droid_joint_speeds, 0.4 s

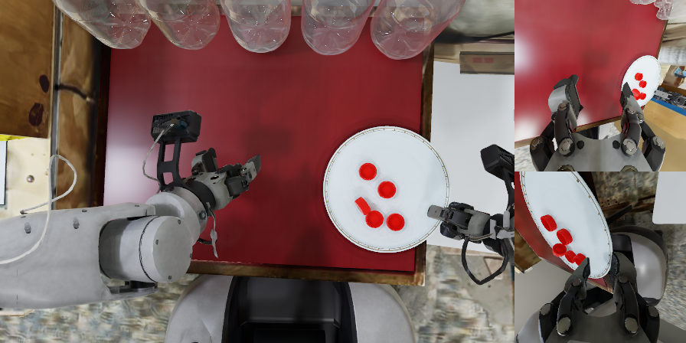R joints -103 -63 94 -97 -25 8 67, 260 -239 23, 18 54 -82, -28 -77 -57, 30. L joints 12 -46 31 -115 -52 30 25, 336 88 122, 44 -37 -82, 8 -89 44, 61. Camera 308 2 1018, 2 6 -100, 1 -100 -6

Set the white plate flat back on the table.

[0.10, -0.10, -0.15, -0.02, -0.10, 0.14, -0.04, 0.75, 0.00, 0.00, 0.00, 0.00, 0.00, 0.00, 0.00, 0.50]
